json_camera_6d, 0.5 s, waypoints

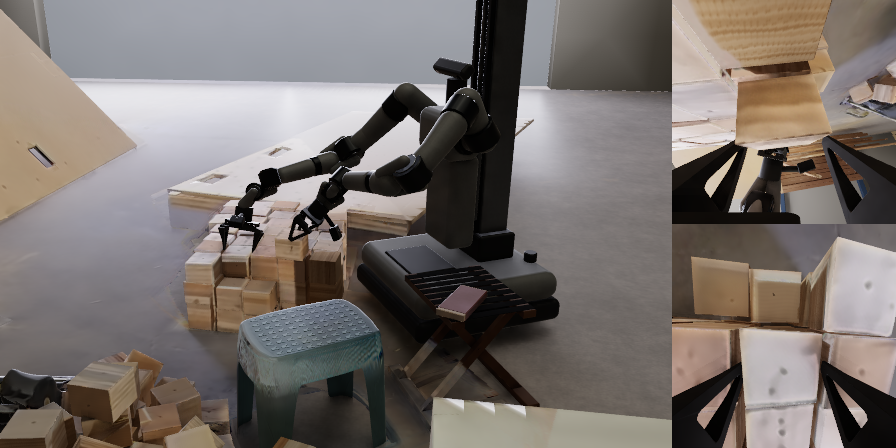R -309 79 2174, -14 99 5, -99 -15 8, 89. L -122 32 2106, -64 70 31, -23 21 -95, 89. Camera 1050, 0 -94 -34
{"right": {"position": [-0.309, 0.079, 2.174], "rotation": [-0.084, 0.043, -0.996, -0.986, -0.149, 0.077], "gripper": 0.089}, "left": {"position": [-0.122, 0.032, 2.106], "rotation": [0.734, 0.679, -0.027, -0.230, 0.209, -0.950], "gripper": 0.089}}

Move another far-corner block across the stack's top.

{"right": {"position": [-0.311, 0.088, 2.177], "rotation": [-0.102, 0.037, -0.994, -0.992, -0.073, 0.099], "gripper": 0.090}, "left": {"position": [-0.122, 0.038, 2.101], "rotation": [0.752, 0.658, 0.048, -0.223, 0.322, -0.920], "gripper": 0.090}}
